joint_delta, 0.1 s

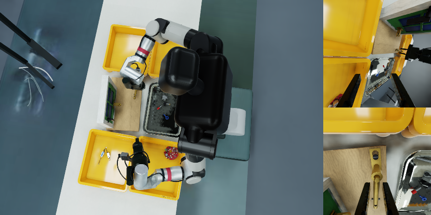R joints -80 -45 76 -88 -66 70 68, 349 -110 76, 0 0 -100, -100 3 0, 22. L joints -11 23 29 -111 71 97 76, 269 247 144, 23 -67 -71, 24 -67 70, 63. Camera 127 276 1457, 3 -20 -98, -99 -14 0

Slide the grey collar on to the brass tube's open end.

R493493497487494508504499 L500500500500500500500499
